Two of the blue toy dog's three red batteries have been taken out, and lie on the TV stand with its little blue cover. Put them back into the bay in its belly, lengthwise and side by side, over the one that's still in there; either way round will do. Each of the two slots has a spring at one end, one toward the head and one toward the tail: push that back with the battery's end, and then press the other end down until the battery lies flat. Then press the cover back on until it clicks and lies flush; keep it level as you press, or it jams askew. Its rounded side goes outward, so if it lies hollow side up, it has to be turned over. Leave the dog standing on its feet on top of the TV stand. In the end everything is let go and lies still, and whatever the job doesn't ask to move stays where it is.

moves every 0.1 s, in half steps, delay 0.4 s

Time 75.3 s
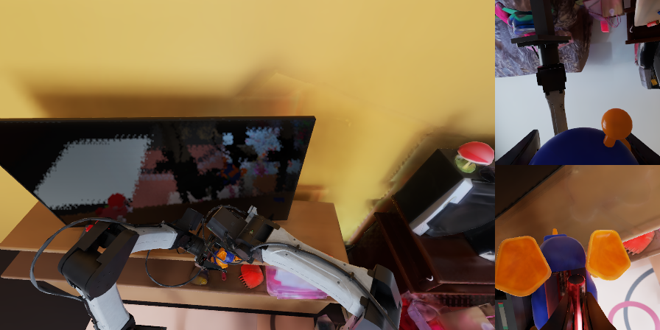C545 R495665324489590542588528461009 L489684315589524462542490590054

R498502496
R498502496
R498502496
R498502496
R498502496
R498502496
R498502496
R498504496492496505492
R498508498486494507492
R496510498481490509492
R496510498479488512492
R494508498479486514492
R494506498479486514492
R494504496485488509492 L498498502
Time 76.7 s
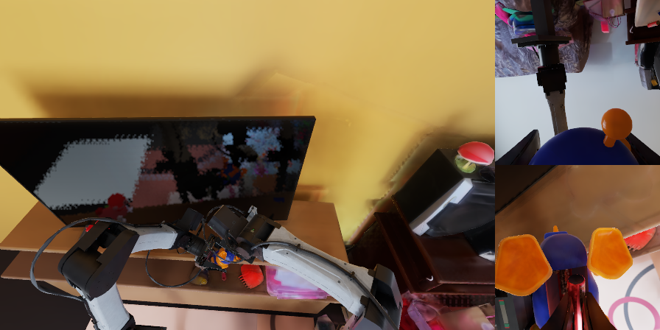C545 R495666324487591538587529460009 L489685315589524461542490590054

R494502498490492505492
R494502498496494502492
R494502498496494502492 L498498504
R494502498 L498498504
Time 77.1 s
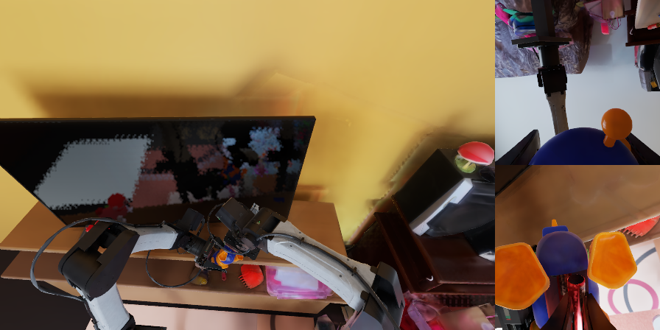C545 R495667324479594527587531461009 L489685315589524461542491590054

R496502498 L500498504
R496502500 L500498506
R496502500 L500498506
R496502500 L500498506
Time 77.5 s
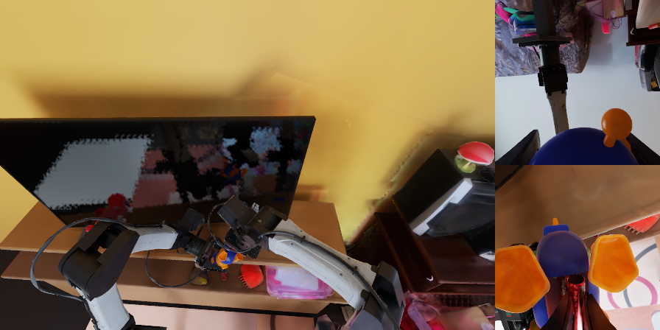C545 R495667324478594526587531462009 L489685314589524461542492590054

R496502500 L500498506
R496502500 L500498506
R496502498 L500498504
R496502498 L500498506
R496502500498498500514 L500498506
R496502500498498500506 L500498506
R496502500 L500498506
R506506506 L498496506
R513506517505506492500 L498496504
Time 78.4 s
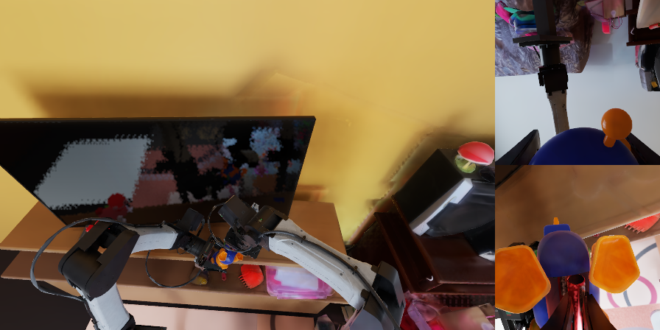C545 R495667323477594526587531463010 L489685314589524461542492590054

R513506517505506492500 L500496504
R513504517506504494500 L500496504
R517502519508506493500 L500496502
R523500518508506493500 L500496502
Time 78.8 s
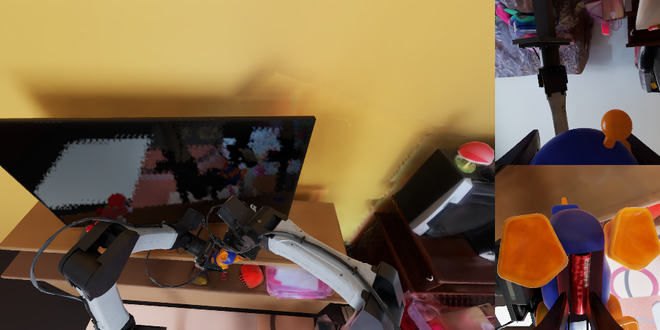C545 R493666321473594522587533464015 L489685315589525461542492591054

R525498516506506494500 L500496502
R529492512506506494500
R529482510506504496500
R527482510506504496500
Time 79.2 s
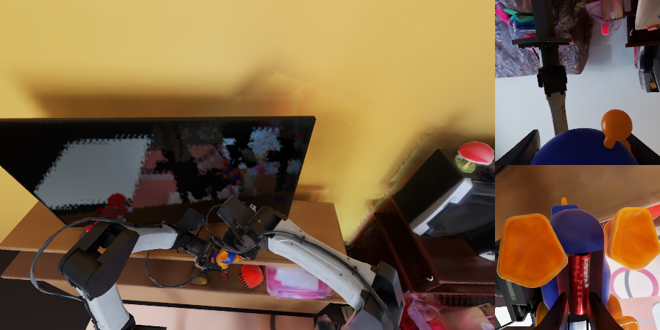C545 R493666322473594522587533464015 L489685315589525462541492591054

R525482510506504498500
R523484510506504498500
R523486510506504498500
R523486510506506498500
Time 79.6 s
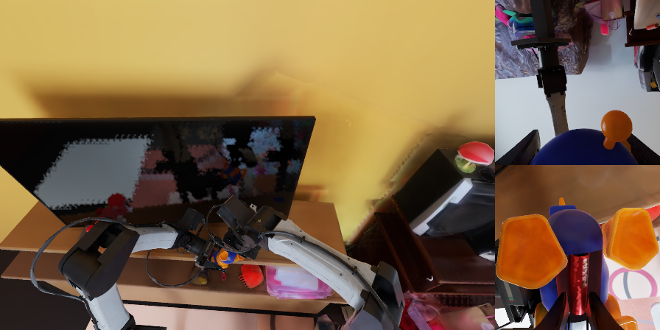C545 R493666321474594522588532464015 L489685315589525462542490590054

R523486510506506498500
R521486508506506498500
R515490509506504498500
R509496507
R504500506 L500504498
R504500506 L500504498
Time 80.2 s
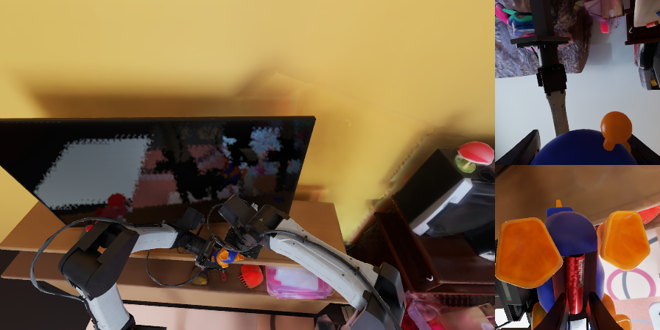C545 R495665322475594523588532464015 L489684315589524462542490590054

R502500504 L500504498
L500504498
R494498500 L502506498
R494498500 L502508498
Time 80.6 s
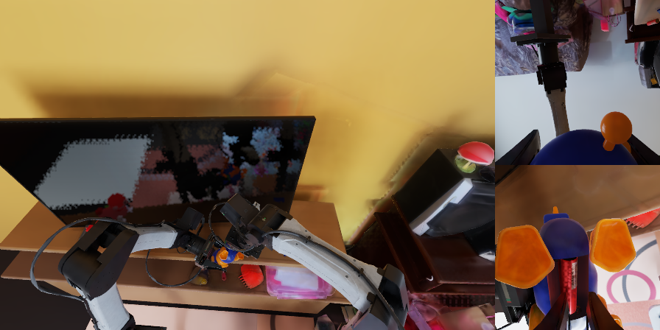C545 R496664322476594525588532464015 L489684315589523461542490590054

R494498500 L502508498
R494498500 L502508498
R494498500 L502508498
R494500500 L502506498
R496500498 L500504498
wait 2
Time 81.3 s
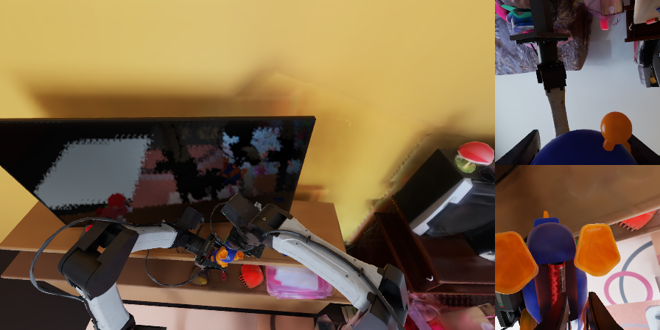C545 R497665323478594525588530463015 L489684316590523462541490591054

hold
hold
R498498502499500508500
R496496506497498514500
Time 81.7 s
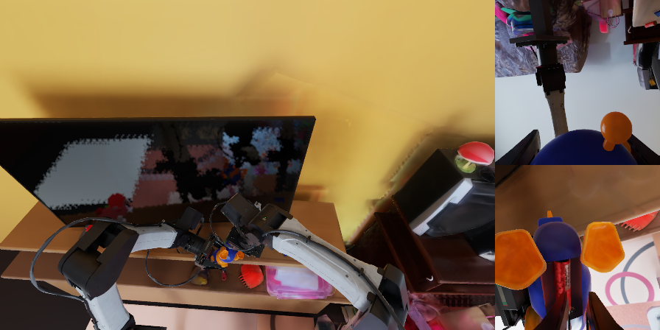C545 R497664323477594525588531463015 L489684316589524462541490591054

R497494508495498518500
R499492510495498520500
R496492506495496520500
R498492504493496521500
R498494500495496514500
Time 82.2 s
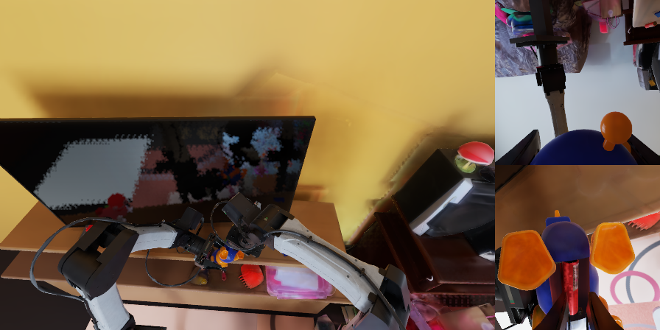C545 R496664324471592525586536463015 L489684316589524462541491591054

R500498498497496508500
R500500496
hold
hold
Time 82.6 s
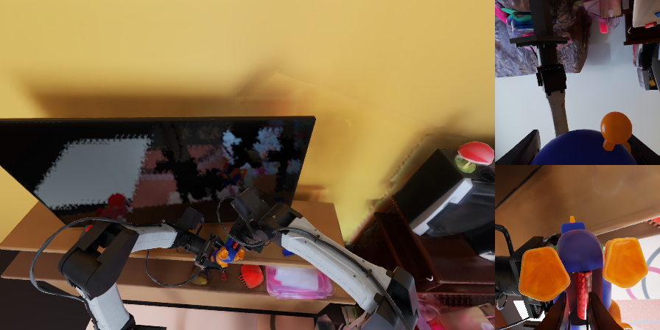C545 R495663326463590524582544463015 L489684316589524462541491591054

hold
hold
hold
hold
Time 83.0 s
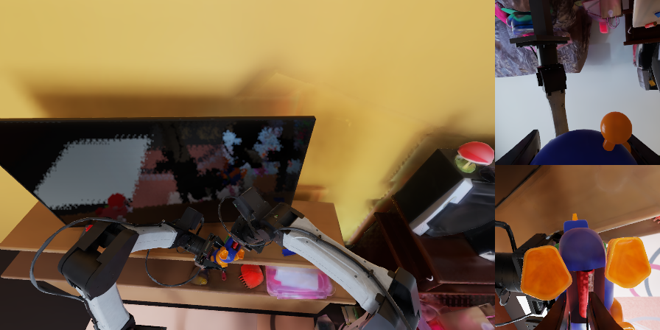C545 R495663326460589523581546464015 L489684316589524462541491591054

R502504500
R504510500
R504516498
R502518498
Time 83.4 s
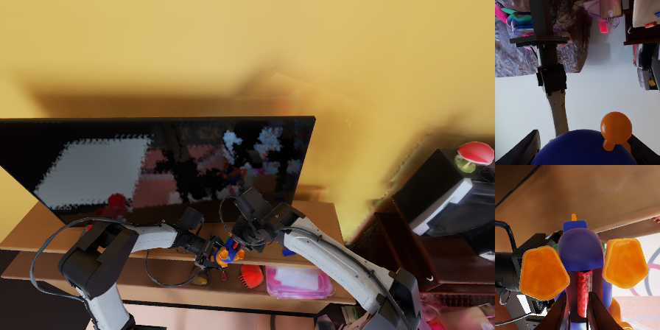C545 R495663326460589523581546464015 L489684316589524462541491591054

R502516498
R498514500
R496514502
R496510502
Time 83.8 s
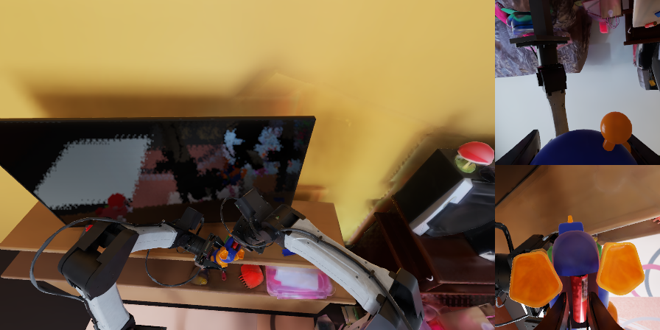C545 R496664326460589523581546464015 L489684316589524462541491591054

R498510500
R498506500
R498506500
R498506500
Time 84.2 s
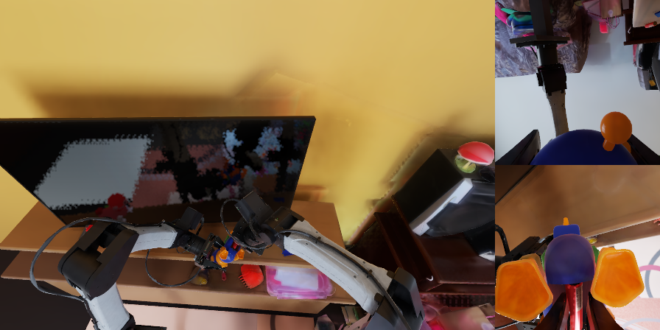C545 R495666326459588523581546464015 L489684316589524462541491591054

R498506500
R498506500
R498506500
R498506500
R498506500
R498506500
R498506502
R500504502
R500504502
R500504502
R500504502
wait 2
R500502502500500498486
R500502502500500498486
R502500500500502498491
R502498500500502500492 L502496500
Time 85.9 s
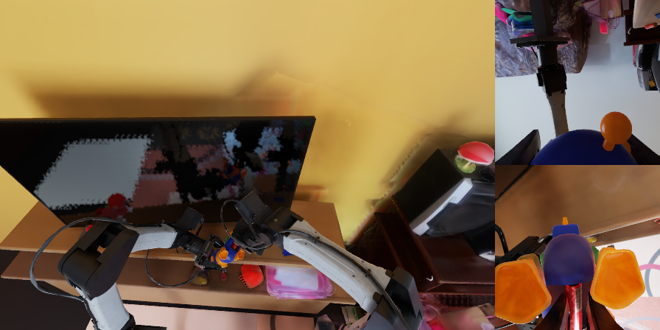C545 R495667326459589522581546464015 L489685316589524462541491591054

R502498500500502500492 L502496500
L502496500
L502496500
L502496500
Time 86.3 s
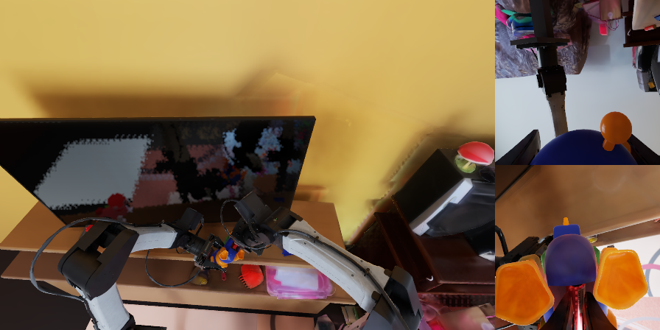C545 R495667326459589522581546464010 L489685316589525462541491591054

L502496500
L502496500
L502496500
L502496500
hold
L502496500
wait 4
R504490498
R506484498
R508476495
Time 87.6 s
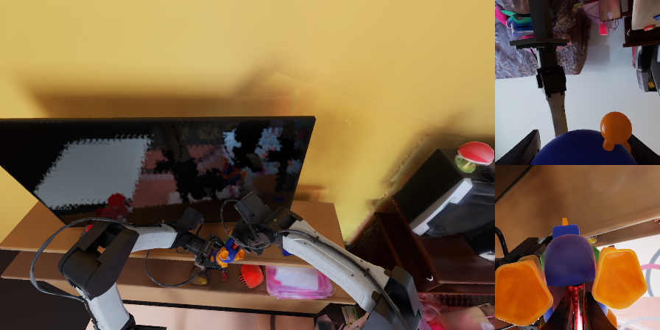C545 R495667326460589522581546463010 L489685316589525463541491591054

R508470495502502502492
R506472498 L498502504
R502472502 L498504504
R502474504 L498506506
R502474504 L498506506
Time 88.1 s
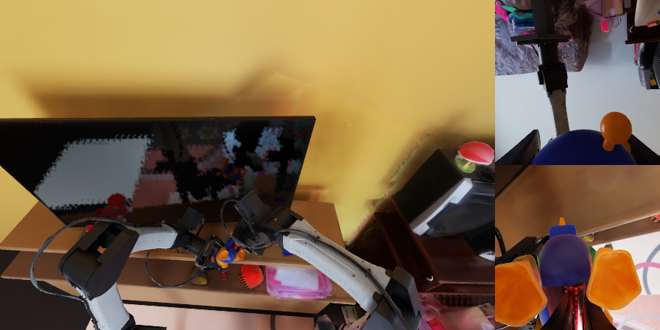C545 R496667325461589521581545463010 L489684315589523461541492591054

R502476504504500504492 L498506506
R500476504504500504492 L498506506
R500478504504500504492 L498508504
R500482504 L498508504
R500484504 L498508502500498506490
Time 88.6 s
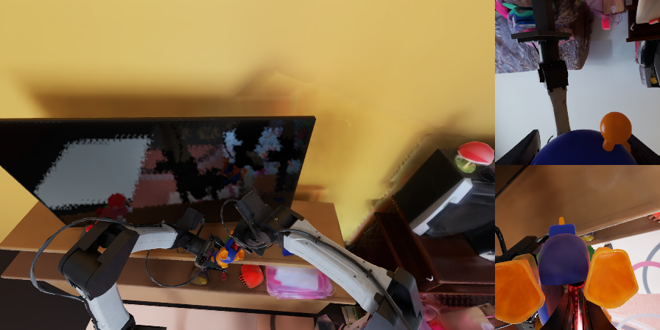C545 R496666325461590521581544462010 L489684315589522461542491590054

R498486504 L498508502498498506490
R496496500 L500506502
R496504498
R496506498
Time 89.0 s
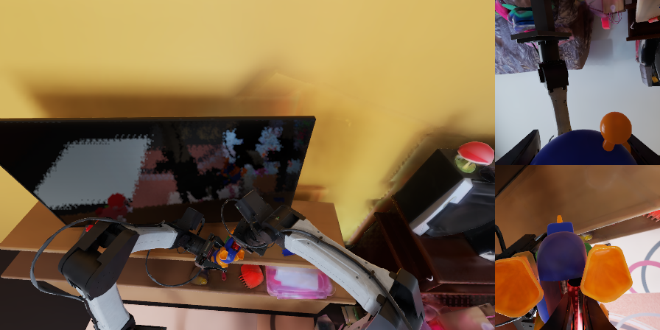C545 R497664325461589522581545462010 L489684315589523461542490590054

R496506498
R496506498
R496506498
R496506498
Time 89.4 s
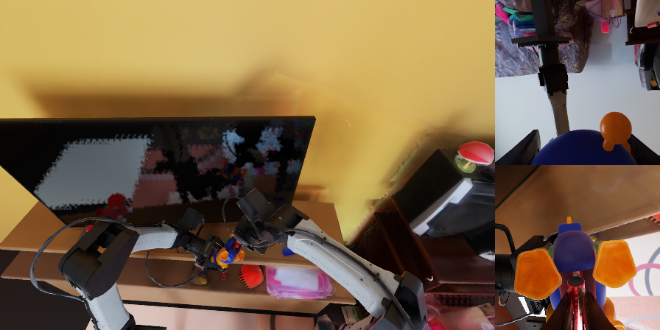C545 R497663325460589523580546462010 L489685315589524462542491590054

R496506498
R496506498
R498506498
R500506500504502494492
R502504500507506487492
R504504500509510483492
R506502500512512479492
R510500503514516479492
R512500505514518477492
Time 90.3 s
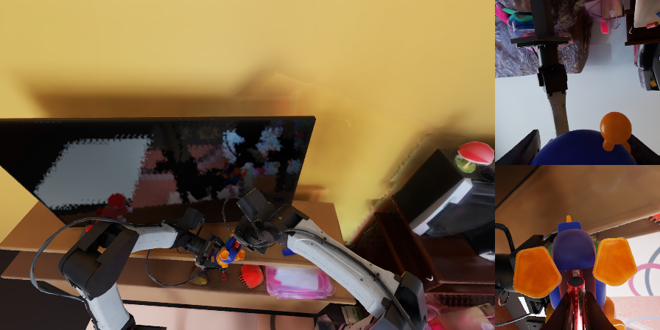C545 R497663325461589524581546462010 L489684315589524462541491591054

R515500507514518477492
R515500507516518477492
R513498507513516483492
R511498507509512489492
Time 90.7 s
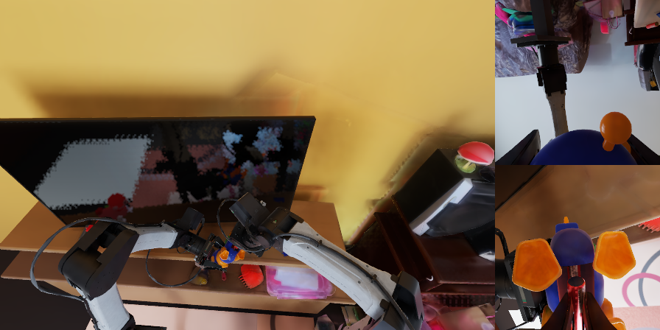C545 R497663324469590529583541463010 L489684315589524462541491591054

R511498507506510494492
R508500503504506494492
R506500502504506494492
R506500502504504496492
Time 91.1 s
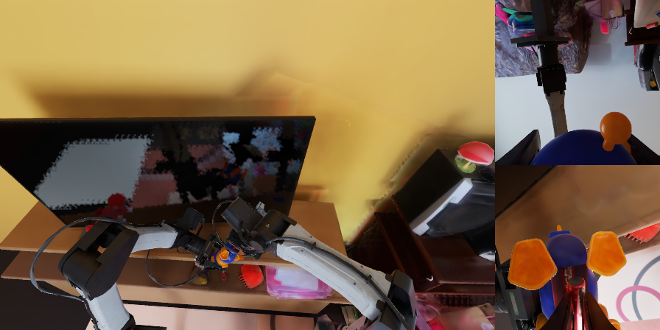C545 R498663325478591536585536460010 L489684315589524462541491591054

hold
hold
hold
hold
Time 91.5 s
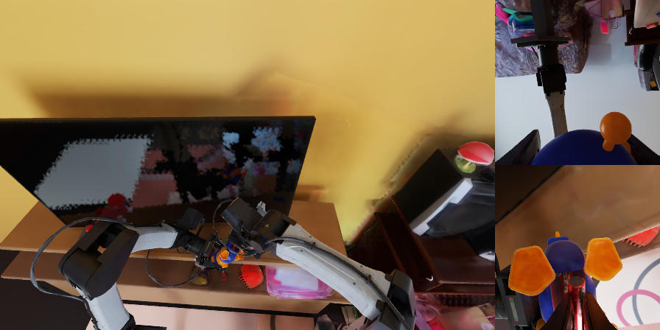C545 R499662325481591537584535459010 L489684315589524462541491591054

R498506498
R498512500498498498492
R496518500
R496524502494498498492
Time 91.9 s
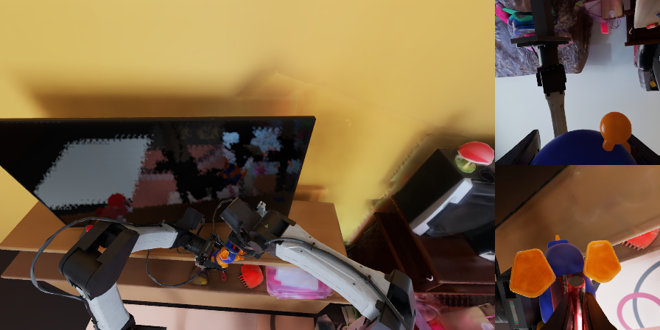C545 R499662326482590539584535458010 L489685315589524462541491591054

R496520500
R498516500
R498512500
R498510500
R498510500
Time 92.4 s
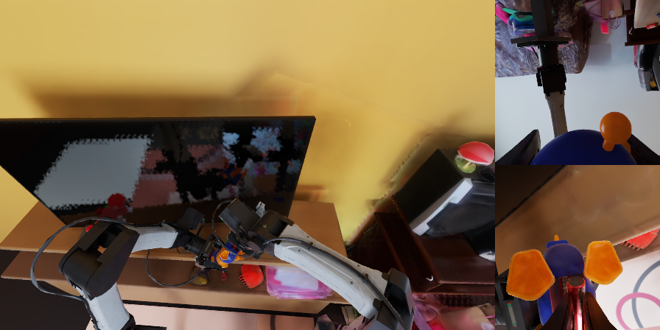C545 R499663326483591538584534458010 L489685315589524462541491591054

R498510498
R498510498
R500508496
R502508498
R504508498
R504506500
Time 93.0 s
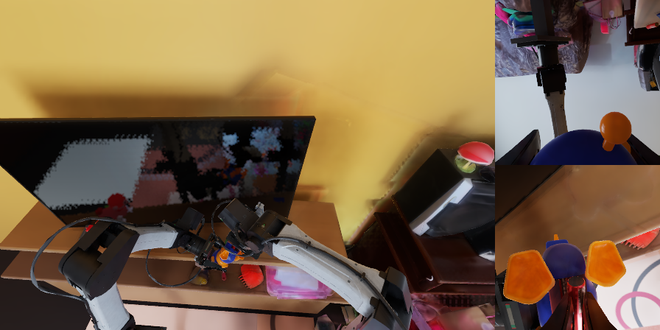C545 R498664326482591537584534458010 L489685315589524462541491591054

hold
hold
hold
hold
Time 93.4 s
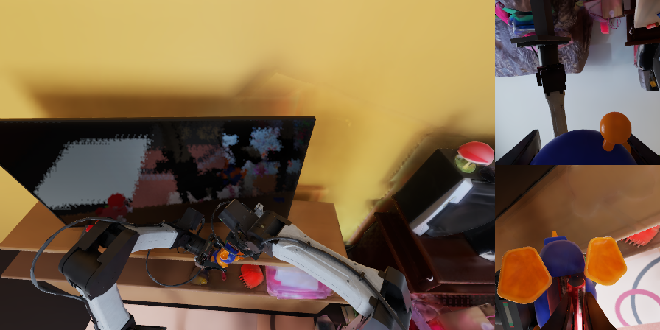C545 R498665325482592536585533459010 L489685315589524462541491591054

hold
R500500500
R498502502
R496502498
R494502494502498500492
R491502491
R489500487500496498492
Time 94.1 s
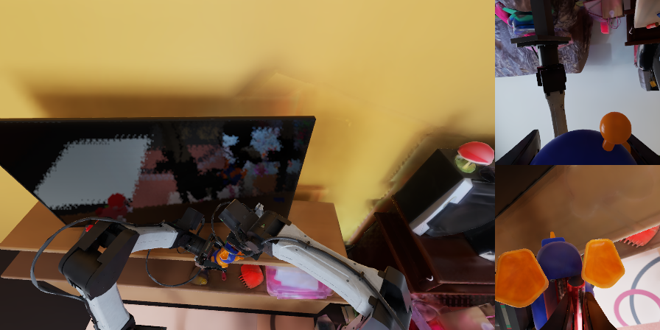C545 R498665325482591536585533459010 L489685315589524462541491591054

R487498485500494500492
R485498483500494500492
R487498485
R487498485
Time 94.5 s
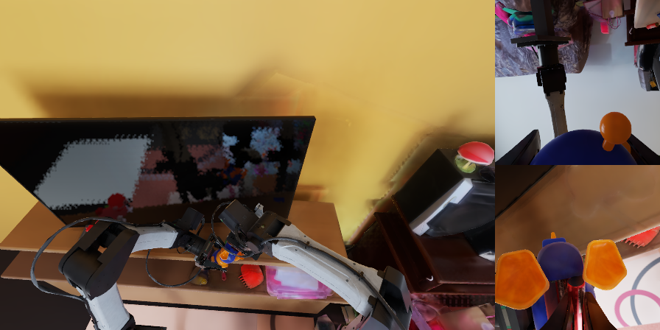C545 R498666325482591536585533459010 L489685315589524462541491591054

R487498485
R487498485
R489498487
R489498489
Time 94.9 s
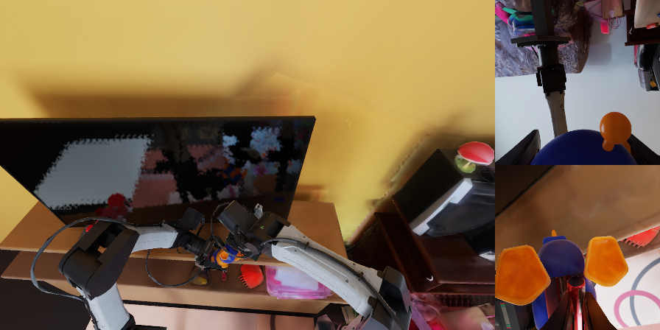C545 R497666325482591537585533459010 L489685315589524462541491591054

R491498489
R491498491
R493498492
R493498492
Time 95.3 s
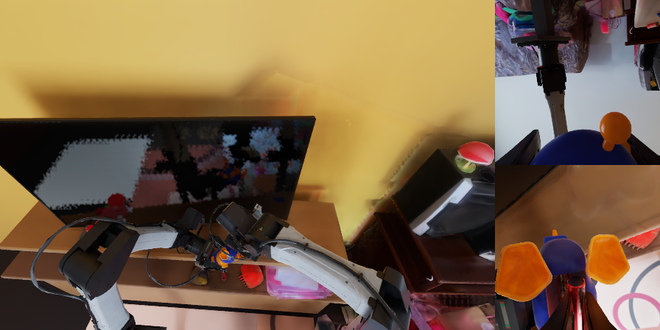C545 R497666325483591538586533460010 L489684315589524461542491591054

R494498494
R494498494
R496498494
R496498496
R496500496
R496500496
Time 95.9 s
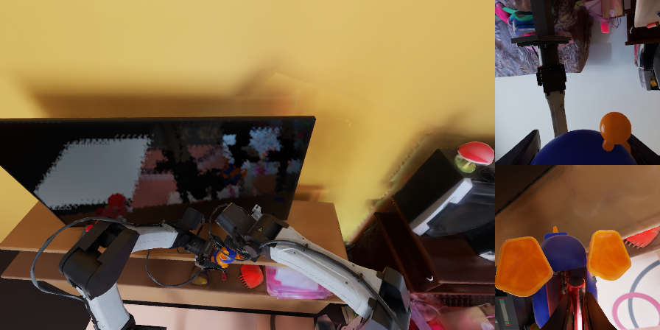C545 R497666324482591538586533461010 L489684315589524461542491590054

R496500496
R496500498
R496500498
R496500498
R496500498
R496500498
R496500498
R496504498494496504492
R498506498488494507492
R498508498485492509492
R496510498483490511492
R496510498483488511492
R498508498483488511492
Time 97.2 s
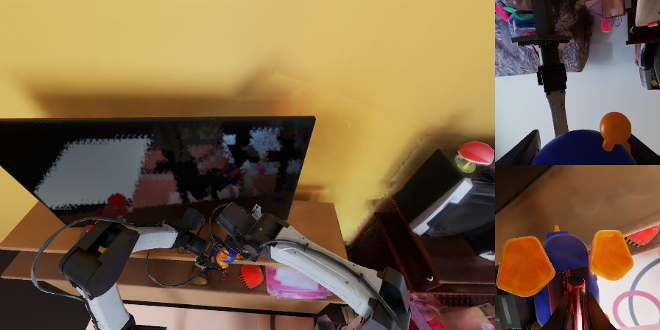C545 R496665324481591536586533461010 L489684315589524461542491590054

R498506498489490509492
R498504498492492505492
R498504498496496502492
R498504498
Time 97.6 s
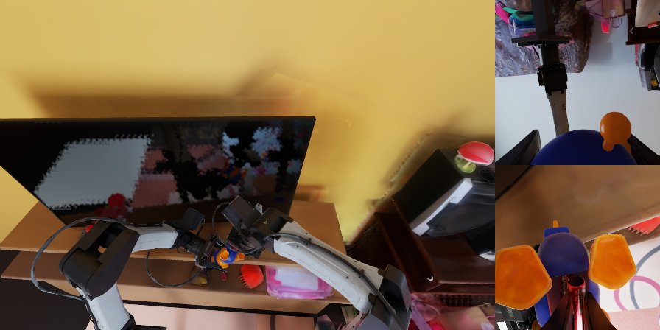C545 R496667324474593526585535461010 L489684315589524461542491590054

R500504496
R500504496
R500504498
R500504498
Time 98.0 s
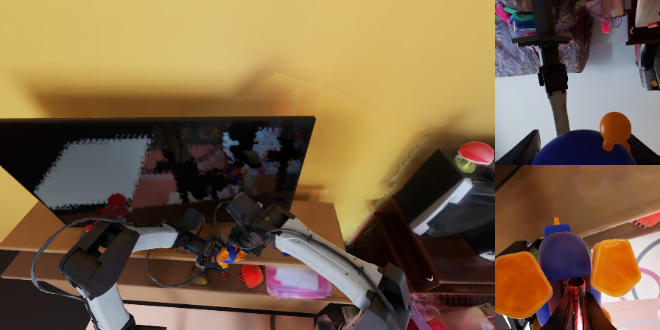C545 R496667324471593523585536461010 L489684315589524461542491590054

R500504496
R500504498
R500504498
R500504498
R500504498
R500504498500498500514
R500504496500498500506
R500504498
R513506511506504494500 L498496500
R519506517507506491500 L500496498
R519506517507506491500 L500496498
R517506517507506491500 L500496498
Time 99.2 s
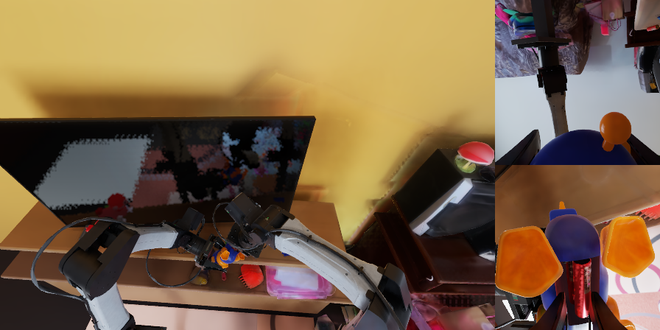C545 R494667322467593519585538463016 L489685315589525462541492591054

R521502516507506491500 L500496498
R525498518506506494500 L500496498
R527490514506506494500 L500496498
R529484510506506494500 L500496498
R529482510506506496500 L500496498
R525482512506506496500 L500496498
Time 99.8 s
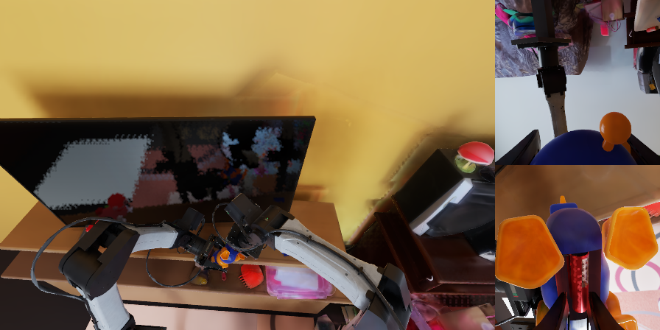C545 R494667322467593519585538463015 L489685315589525462541493591054

R525482510506506496500 L500496498
R525482510506506496500 L498496498
R523482512506506498500 L500496498
R523482512506506498500 L500496498
R519484511506506498500 L498496498
R511488509506504498500
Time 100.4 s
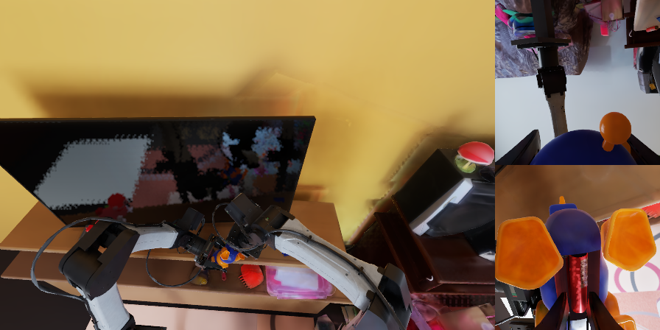C545 R494667322467593519585538464015 L489685315589525462541492591054

R504492506
R495490508
R492490507 L500506502
R492490505 L500506502
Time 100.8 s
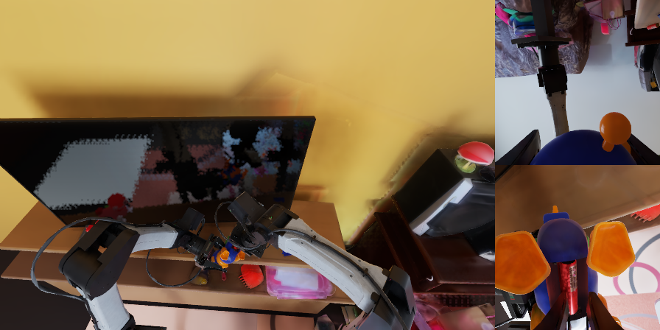C545 R498666322471594520586534462015 L489684315589523461542491590054

R494492504 L500506502
R494494502 L500504502
R496496502 L500504502
L500504502
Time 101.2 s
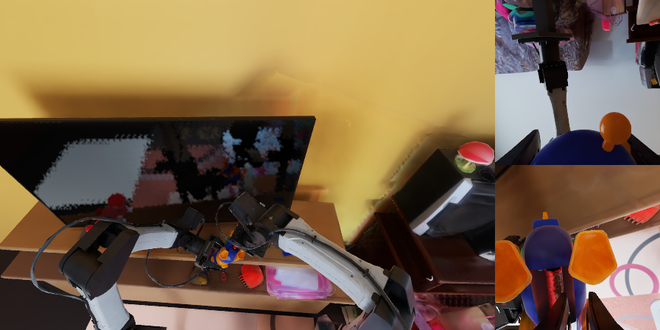C545 R498666323472594521586534462015 L489684315589522461542492590054

hold
hold
hold
hold
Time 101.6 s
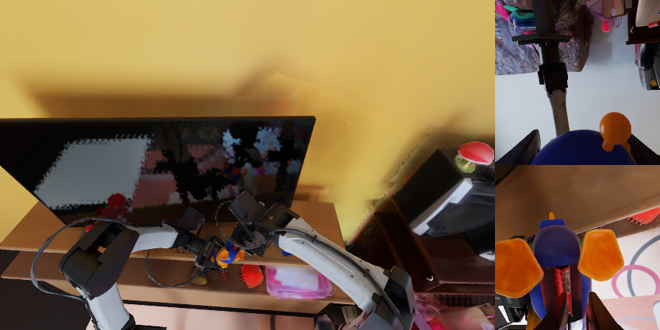C545 R498665323471593522585536462015 L489684315589523461542492591054

hold
R491494509500500502486
R483488515500500502486
R479488520
R483506517494500496500
